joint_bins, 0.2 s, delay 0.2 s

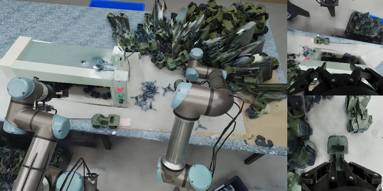R joints 72 -60 92 -123 -90 -96, 655 -380 62, 0 0 -100, -98 21 0, 18. L joints 73 -127 113 -103 -83 -15, 368 365 415, 47 -1 -89, 1 100 0, 88. Camera -202 -26 1269, 54 -3 -84, -5 -100 0

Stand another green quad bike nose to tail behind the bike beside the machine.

129 118 120 145 128 129 1 128 128 128 128 128 128 255
